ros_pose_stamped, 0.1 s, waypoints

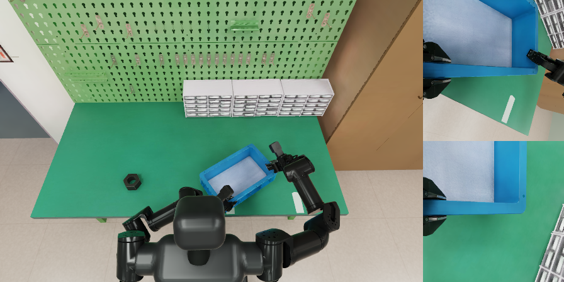R 554 -370 140, 46 31 -83, 55 -83 0, 21. L 339 -149 146, 42 -64 -64, -84 -55 0, 22. Camera -161 -39 1403, 57 0 -82, -1 -100 0
right_pose: {position: {x: 0.5542, y: -0.3700, z: 0.1402}, orientation: {x: -0.916, y: -0.275, z: -0.279, w: 0.085}}
right_gripper: {position: 0.0206}
left_pose: {position: {x: 0.3387, y: -0.1490, z: 0.1458}, orientation: {x: 0.798, y: -0.430, z: 0.370, w: 0.202}}
left_gripper: {position: 0.0217}

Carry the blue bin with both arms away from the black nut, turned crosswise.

right_pose: {position: {x: 0.5451, y: -0.4045, z: 0.1460}, orientation: {x: -0.917, y: -0.269, z: -0.283, w: 0.083}}
right_gripper: {position: 0.0000}
left_pose: {position: {x: 0.3510, y: -0.1643, z: 0.1502}, orientation: {x: 0.776, y: -0.469, z: 0.362, w: 0.217}}
left_gripper: {position: 0.0000}
